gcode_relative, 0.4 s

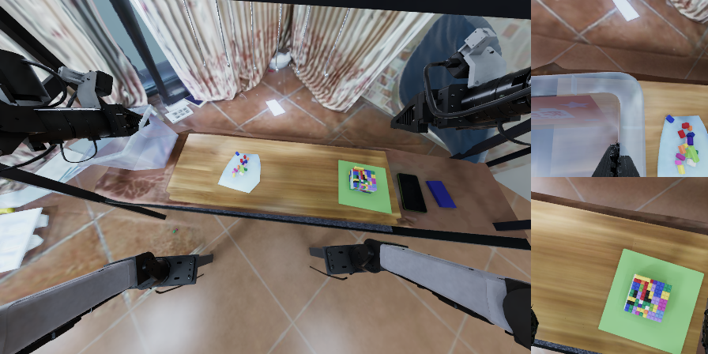R 282 -347 314, 48 2 -88, 4 -100 0, 94. L 378 301 241, 67 -38 -63, -24 -92 31, 2. Camera 59 -1 550, 41 -4 -91, -6 -100 2

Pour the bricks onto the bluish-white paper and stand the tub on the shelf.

T2 G91 G1 X13.1 Y33.2 Z-35.3 A10.6 B-1.2 C1.2 S0.0
